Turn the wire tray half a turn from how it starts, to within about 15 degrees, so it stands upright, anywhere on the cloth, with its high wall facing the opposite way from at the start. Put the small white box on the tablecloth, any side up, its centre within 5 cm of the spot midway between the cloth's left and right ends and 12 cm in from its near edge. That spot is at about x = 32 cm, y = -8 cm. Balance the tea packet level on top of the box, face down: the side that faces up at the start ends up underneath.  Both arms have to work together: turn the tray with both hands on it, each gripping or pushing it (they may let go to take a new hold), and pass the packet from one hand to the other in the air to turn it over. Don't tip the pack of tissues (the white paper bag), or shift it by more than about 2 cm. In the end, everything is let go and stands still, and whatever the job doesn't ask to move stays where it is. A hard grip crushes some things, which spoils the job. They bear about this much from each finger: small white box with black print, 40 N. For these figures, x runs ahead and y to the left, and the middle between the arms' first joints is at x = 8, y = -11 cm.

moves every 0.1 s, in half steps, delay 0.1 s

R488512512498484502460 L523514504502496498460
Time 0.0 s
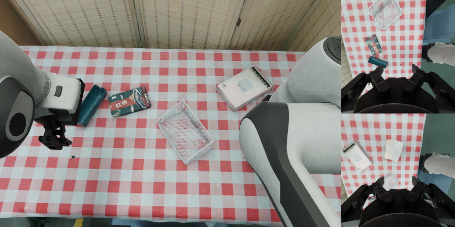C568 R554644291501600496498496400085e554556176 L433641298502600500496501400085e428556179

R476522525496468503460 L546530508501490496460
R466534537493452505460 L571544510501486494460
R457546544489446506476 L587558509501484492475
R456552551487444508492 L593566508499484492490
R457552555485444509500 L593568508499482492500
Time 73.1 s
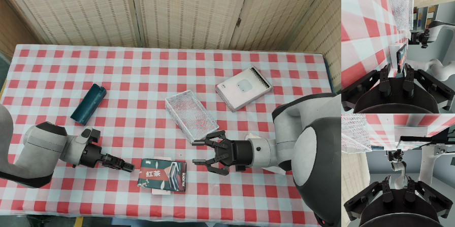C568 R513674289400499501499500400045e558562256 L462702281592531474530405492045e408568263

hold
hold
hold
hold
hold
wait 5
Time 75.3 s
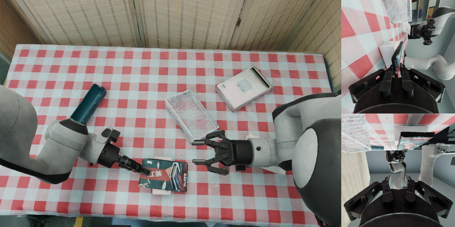C568 R513674289400500501499500400045e558562255 L476702277588530464528405488013e414567264

L491454504498498502490
L491424508495488495490
L494400509493478485490
L491412506493478485490
L486410513492474481491
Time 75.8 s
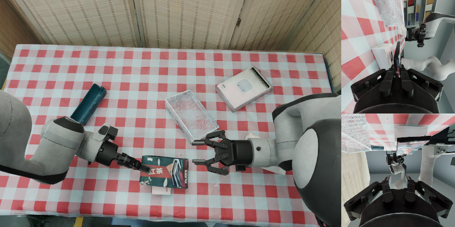C568 R513674289400500501499500400045e558562255 L476694279591527468525404489009e416564259

L484408521492472477492
L487424521492476481492
L484424525492476481493
L487426527491476481493
L487424527490476479493
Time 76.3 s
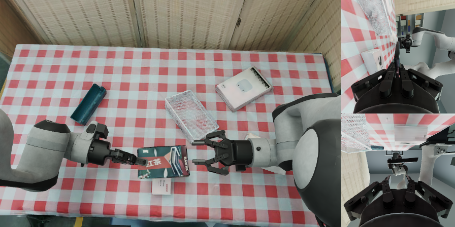C568 R513674289400500501499500400045e558561255 L475681283597516482516401494008e416559252

L487442519491482485493
L486448515494486487493
L488452512494488487493
L490452512494488487493
L490456512492488487493
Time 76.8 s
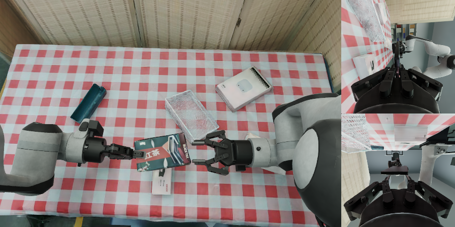C568 R513674289400500501499500400045e558561255 L475673287599508491508400496008e416557248

L490460510492488489493
L487460508492490489493
L487462508494490491493
L487462508494490491493
L489466506494492491493
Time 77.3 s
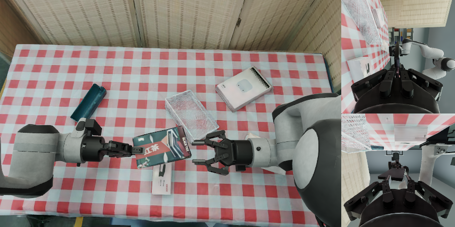C568 R513674289400500501499500400045e558561255 L475670289600504496504400498008e416556246

L488470502448494493493
L490474500404494495493
L490478500369496497493
L492480499355496498493
L494480499351496497493
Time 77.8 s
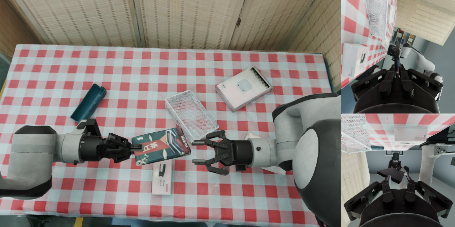C568 R513674289400500501499500400045e558561255 L474668290600502499503409541008e416556245

L495482497347496497493
L497482496347498497493
L497482496347498497493
L499482496392500497493
L499482496436500497493
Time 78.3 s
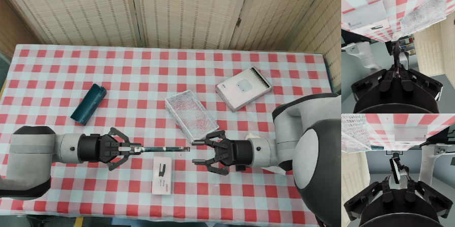C568 R513674289400500501499500400045e558561255 L473668290600502499501488599008e416556245

L500482498471500497493
L500482498485500497493
L498482498491500496493
L498482498493500495493
L498486498
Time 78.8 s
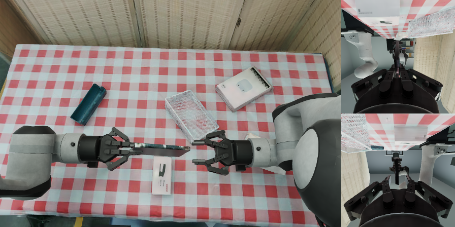C568 R513674289400500501499500400045e558561255 L473667290600501499501499600008e417556245

L500490498
L500494498
hold
hold
hold
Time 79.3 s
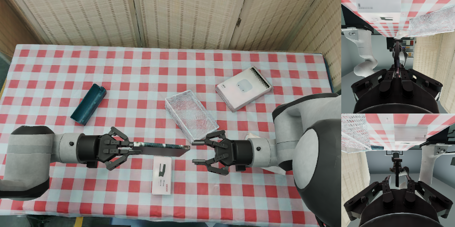C568 R513674289400500501499500400045e558561255 L473665290600500499501500600008e417555244

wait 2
R474500501
R448498503
R423498502
R406496497
R428494495500496498460
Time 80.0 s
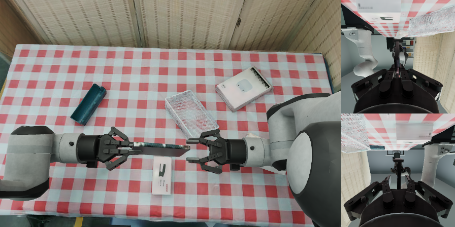C568 R507674291400499502498500400045e556561255 L473665290600500499501500600008e417555244

R458492493500496498460
R485492497498498500460
R500492502498502500471
R502492502498502500487
R502492502498500500493
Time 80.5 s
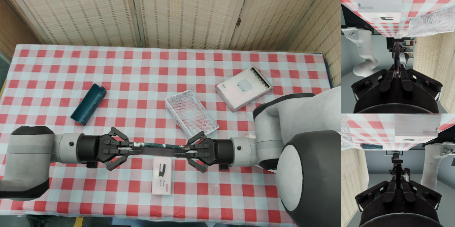C568 R500674290400500501499501400008e553561254 L473665289600500499501501600007e417555244

R502492502498500500493
R502494502498500500493
R502494502
R502494502
R502494502 L500504500
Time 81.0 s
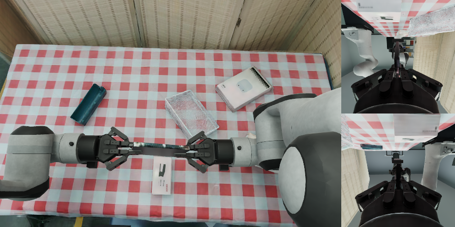C568 R500674290400501501499500400007e553560253 L473665289600500499501501600007e417555244

R502496502 L500504500
R502496502 L500504500500500502535
R502496502 L500504500500500502535
R502496502 L500504500500500502535
L500504500500500502525
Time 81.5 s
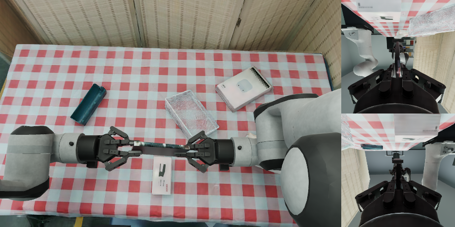C568 R500673290400501502498500400008e553560253 L473665290600500499501500600024e417555244

R497500494 L500504500500500500513
R497504492
R494504491
R495504493
R495504495
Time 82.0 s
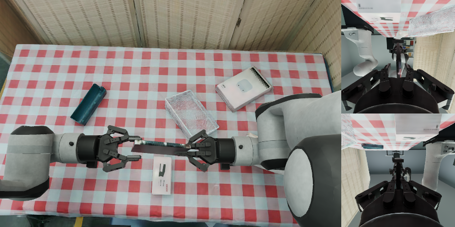C568 R500673290400500502498500400008e554560252 L473665290600500499501500600043e417555244

R497504496
R497506496
R498506498
R498506498
R500506498 L469502499
R500506500 L441502499
R502506502 L413500500
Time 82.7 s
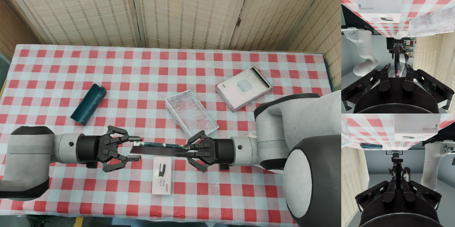C568 R500673290400500500500499400008e554560252 L472666289600501499501501600043e416555244

R502504502470500501493 L395496505
R502504502439500501493 L388492508
R503502504417500501493 L392492507
R503500506392500501493 L424492506
R503498506374500500493 L456492504
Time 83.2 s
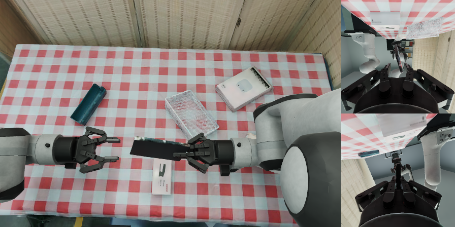C568 R500674289400500500500470405008e553560253 L455666289600502500500500600043e411556244

R503498506360500501493 L482492501
R503498506354500500493 L494490499497504496500
R503498506352500500493 L494490499
R503498506352500500493 L494492499
R499514484397504490493 L494494501
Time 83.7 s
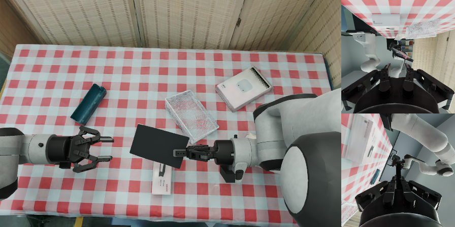C568 R500674289400500500500406465008e553560253 L452666289600501500500500600043e409557245

R497532460440504480493 L494496501
R495548440474502470493 L496498501
R490552425490502465493
R489550427496502464493
R488548433500504465493
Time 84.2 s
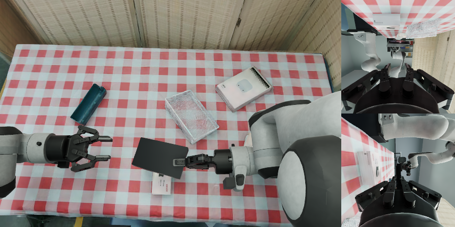C568 R500683281401513498487401501008e552560252 L451665290600500499501501600043e409557245

R490556455504506469493
R493566471505506471493
R496558487507506481493
R498550498504506487493
R499542504503504493527
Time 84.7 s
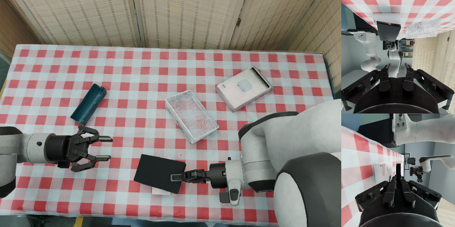C568 R498694272404528498472404501008e549559250 L451665290600500499501501600043e409557245

R501542506503504493527
R500540510503504495540
R499540514503504495540
R499534516503504495531
R497528517502504498518
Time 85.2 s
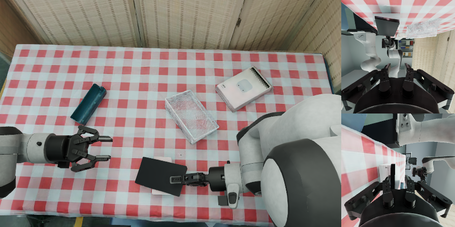C568 R498699271405530499470405501056e548561254 L451665290600500499501501600043e409557245

R528516517502504498505
R556506516
R582496516
R601488516
R580488518504506499500
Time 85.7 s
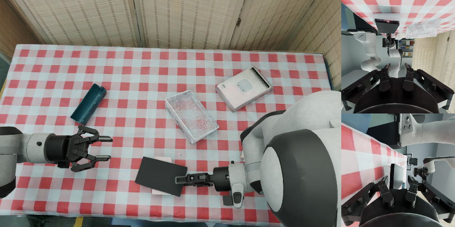C568 R504700271405531498469405501061e550562256 L451665290600500499501501600043e409557245

R558468518504506499500
R535454514
R523440512
R514446512
R510444510
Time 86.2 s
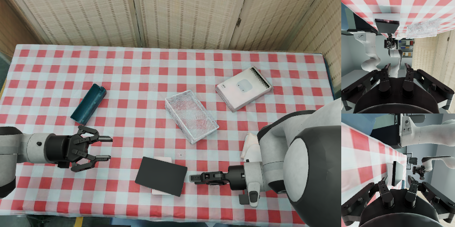C568 R514697272405531499469405500061e555560253 L451665290600500499501501600043e409557245

R511448504
R510454500
R512458500
R512462500500506498500
R514466499501506496500
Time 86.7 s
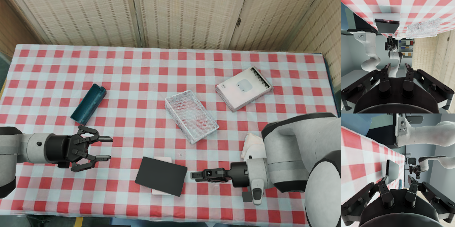C568 R514690273404529498471404500061e557556245 L451665290600500499501501600043e409557245

R514468499501506496500
R514470499501506496500
R514476499501506496500
R513482502501506494500
R513488502501506494500
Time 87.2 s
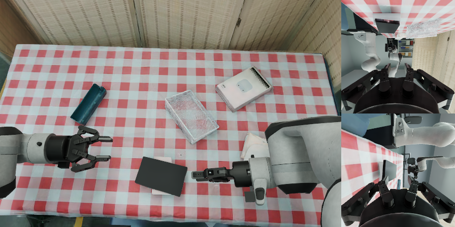C568 R514686273404528498472404500061e558554240 L451665290600500499501501600043e409557245

R512490500501506494500
R512492500501506496500
R512492500499506496500
R510490500
R507490503
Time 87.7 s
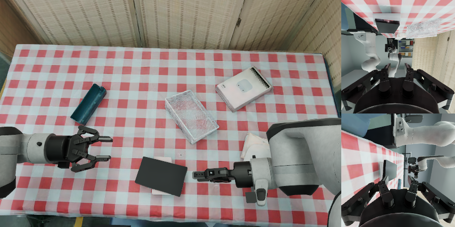C568 R515686273405530499470405501061e559553238 L451665290600500499501501600043e409557245

R502492502
R498494502
hold
hold
R500506500
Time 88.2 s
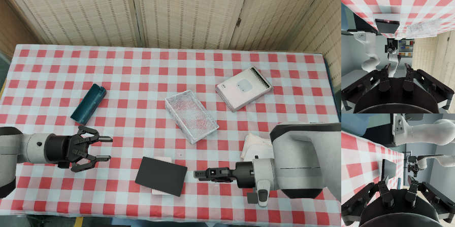C568 R516684273405530502470405501061e560552234 L451666290600500499501501600043e409557245

R500506498
R500506498
R500506500
R500506500
R500506500
R500506500
R500506500
R500506500
R500506500
R498504502
hold
R499500504
